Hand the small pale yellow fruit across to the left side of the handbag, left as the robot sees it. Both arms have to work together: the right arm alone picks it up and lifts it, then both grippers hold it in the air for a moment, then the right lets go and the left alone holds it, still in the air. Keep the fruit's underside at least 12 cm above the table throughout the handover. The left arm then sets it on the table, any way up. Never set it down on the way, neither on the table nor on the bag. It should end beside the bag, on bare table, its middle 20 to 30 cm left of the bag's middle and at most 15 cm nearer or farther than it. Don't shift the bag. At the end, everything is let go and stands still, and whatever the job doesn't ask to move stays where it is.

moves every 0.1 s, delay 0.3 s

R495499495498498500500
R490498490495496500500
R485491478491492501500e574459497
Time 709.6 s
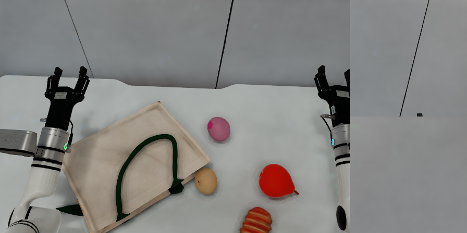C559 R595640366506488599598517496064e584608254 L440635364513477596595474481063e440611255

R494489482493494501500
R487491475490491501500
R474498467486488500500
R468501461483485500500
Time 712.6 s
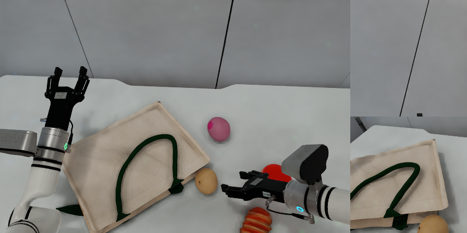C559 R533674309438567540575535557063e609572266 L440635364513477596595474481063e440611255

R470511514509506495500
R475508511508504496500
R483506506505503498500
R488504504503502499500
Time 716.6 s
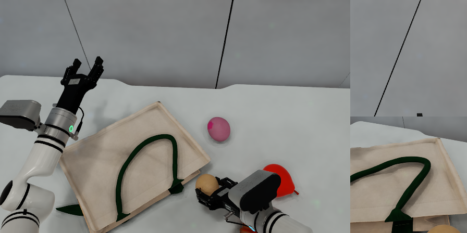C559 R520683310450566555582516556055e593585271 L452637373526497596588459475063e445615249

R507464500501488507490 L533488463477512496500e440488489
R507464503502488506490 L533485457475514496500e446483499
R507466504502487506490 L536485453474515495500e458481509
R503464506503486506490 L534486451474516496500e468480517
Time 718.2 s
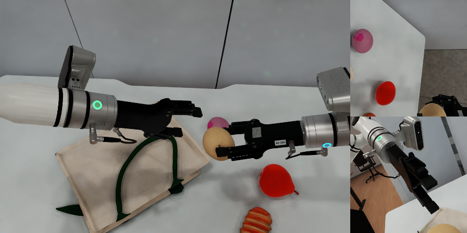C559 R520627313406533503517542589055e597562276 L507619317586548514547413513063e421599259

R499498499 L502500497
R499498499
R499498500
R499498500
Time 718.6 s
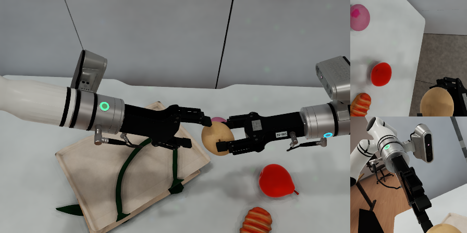C559 R519624314405530498512542590055e595565277 L511618313588547506545412517063e422599261

R499498500
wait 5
L503503500
L505505501
L509508501
L513509502
L516509501
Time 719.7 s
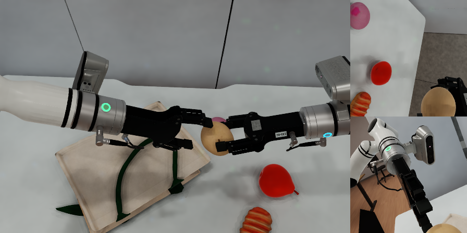C559 R519624313404529498511543590055e594565277 L511618313588547506545412518063e423599261

L516508501
L514506501
L512505501
L508503501
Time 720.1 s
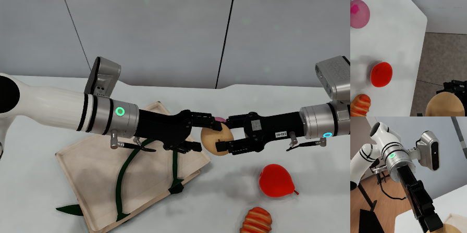C559 R519624313404529498511543590055e594565277 L516623313588547506545413518063e426601261

L506502501
L503501501501500500460
L502501501501500500460
L501500501501500500460
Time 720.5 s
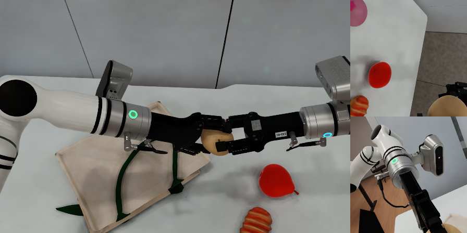C559 R519624313404529498511543590055e594565277 L520625313588547505545413518063e428602262

L501500501501500500460
L501500501501500500460
L501500501500500500460
hold
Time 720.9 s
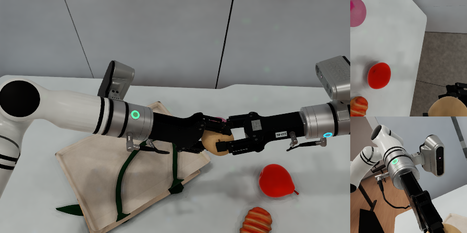C559 R519624313404530498511542590055e594565277 L521625313588546506545412518049e429602262

hold
hold
hold
hold
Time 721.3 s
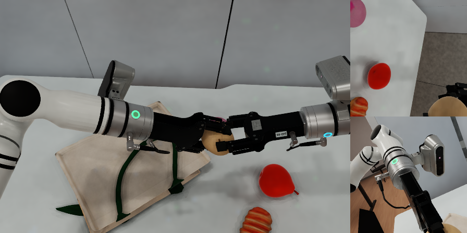C559 R519624314405530498511542590055e595565277 L521625314588547506545412517048e429602262

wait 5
R500499499500500500514
R500499499500500500509
R500499500500500500508
hold
hold
hold
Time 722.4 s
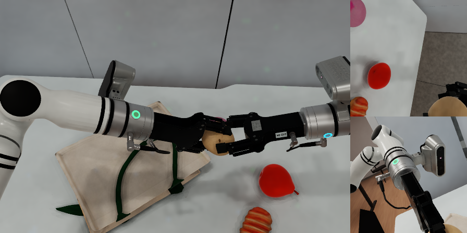C559 R519623313404530498511543590062e595565277 L521625314588547506545412517048e429602262

hold
R503500500 L495500500
R506499500 L491500500
R515496500 L479501501500498500490
R523494500 L471501502500497501490
R532490498 L458504505499493504490
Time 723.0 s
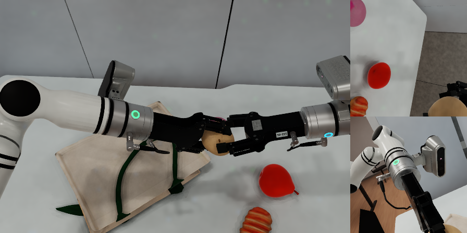C559 R519623313404529498511542590063e595565277 L521625313588546505545412517048e428602261

R538487495 L450505507498489505490
R540485494 L441509510497485507490
R538484492 L437512512497484508490
R531486492 L436514515497484508490
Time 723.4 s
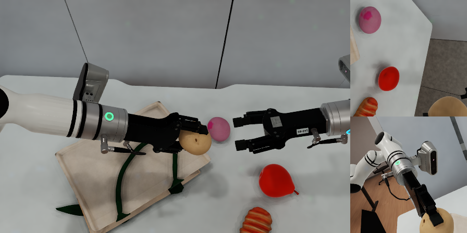C559 R528619313404529497510543590063e599564275 L508625314587549511546414522048e422602257

R525488493 L437516515496484508490
R517493496 L438518516496484508490
R511496497 L439518517497484508490
R506500498 L440520518497484507490
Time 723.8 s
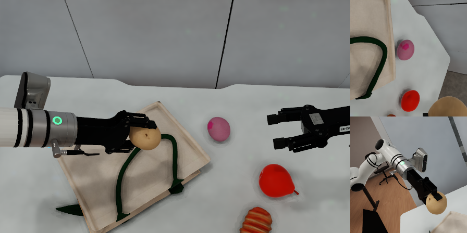C559 R540613310404529498511542590063e604561272 L487629318579556525547419535048e412600249

R503501499 L441522518496484507490
R502502500 L442525518496484508490
R502502500 L443524519497484508490
R502502500 L445528518497484507490
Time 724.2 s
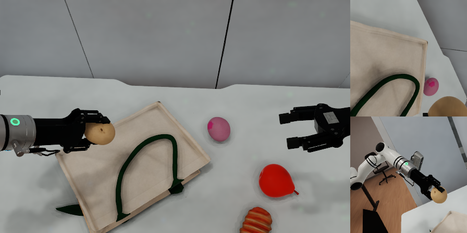C559 R545610309404529498511542590063e606559271 L460638325564567539545427552048e406597242

R502503500 L446530518497484507490
R501502500 L450535517496484507490
L454538517496485507490
L461543516497485507490
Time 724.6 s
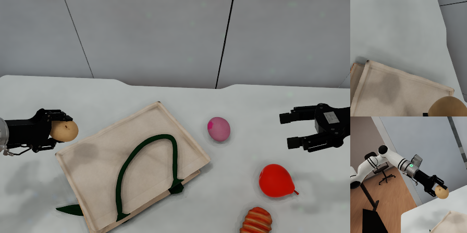C559 R545610309404529498511542590063e606559271 L439647331549574547539434564048e404596240

L465546516497485507490
L475547511497487506490
L483544509497488506490
L493537505498492504490
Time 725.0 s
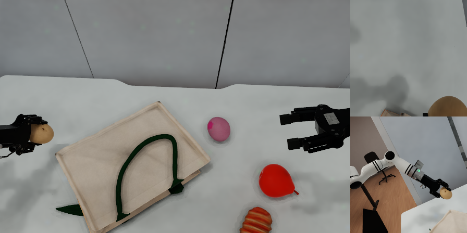C559 R545610309404529498511543590063e606559271 L417666338526581552528442577048e407598243

L498530504499496502490
L500520502
L502512501
L502504502
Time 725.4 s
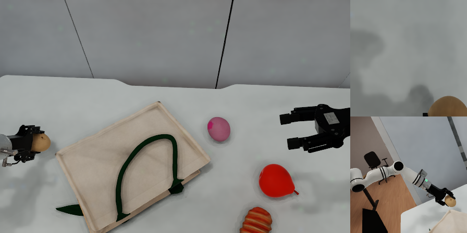C559 R545610309404530498511542590063e606559271 L409683340513585552520447582048e413601247

hold
L501499502
hold
hold
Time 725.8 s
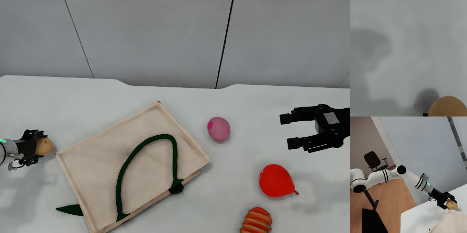C559 R545610309404530498511542590063e606559271 L409688341512585551519447583048e415602249

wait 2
L500502500
L500504500
L500506500
L500505500
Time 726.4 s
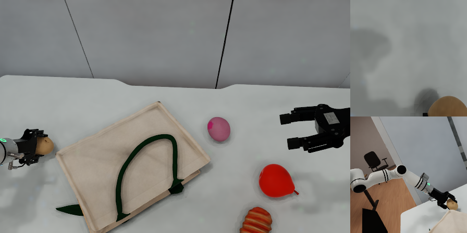C559 R545610309404530498511542590063e606559271 L410687341512585551519447583048e415602249

L501505500
L500506500
L500506500
L501505500
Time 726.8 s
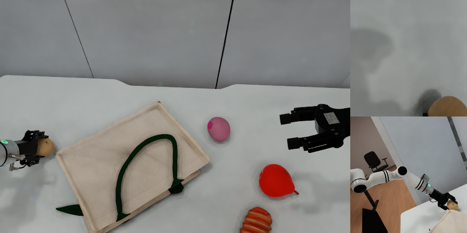C559 R545610309404530498511542590063e606559271 L409689341512585552519447583048e416602250

L501505500
L501507499
L500500500
L500500500500500500490
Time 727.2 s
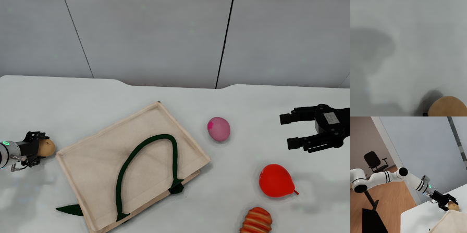C559 R545610309405530498511542590063e606559271 L409691341512585552519447582048e417602251

hold
hold
L499501498
L499501499500500500515
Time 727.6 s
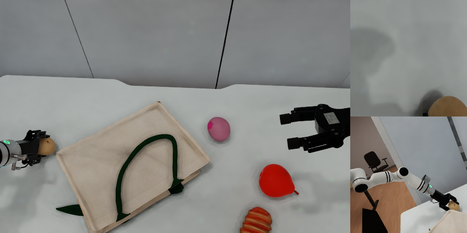C559 R545610309405530498511542590063e606559271 L409691342512584553519446582048e417602252

L500501499500500500515
L500501499500500500514
hold
hold
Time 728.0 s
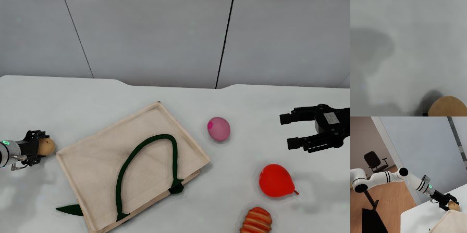C559 R545610309405530498511542590063e606559271 L409691342512584553519446582054e417602252

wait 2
L499494497
L498488493
L493475484
L491465478
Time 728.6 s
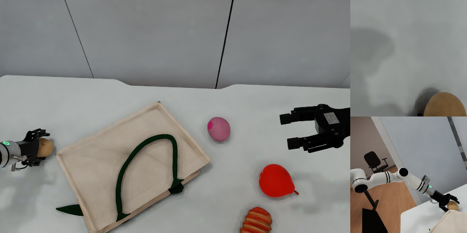C559 R545610309405530498511542590063e606559271 L409691342512584553519446582062e416602250

L488459476
L488458475
L489466482
L491476488
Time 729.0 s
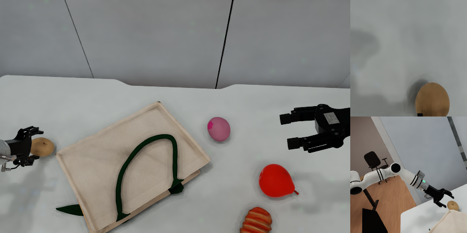C559 R545610309405530498511542590063e606559271 L409679337513584553519445581062e411602241

L496489494
L498496498
hold
hold
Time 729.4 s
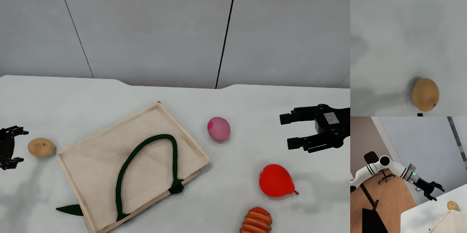C559 R545610309405530498511542590063e606559271 L407667330512584553519446582062e405599234

hold
hold
hold
hold
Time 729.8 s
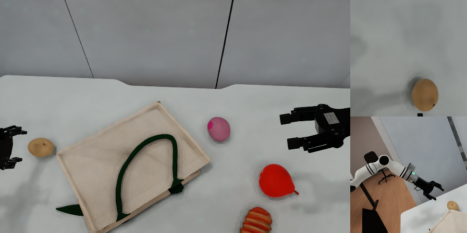C559 R545610309405530498511542590063e606559271 L407666330512584553519446582062e405599233

hold
hold
hold
hold
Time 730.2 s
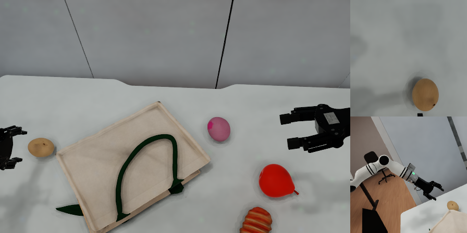C559 R545610309405530498511542590063e606559271 L407666330512584553519446582062e405599233

hold
hold
hold
hold
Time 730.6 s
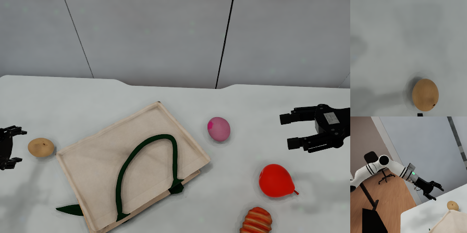C559 R545610309405530498511542590063e606559271 L407666330512584553519446582062e405599233

done
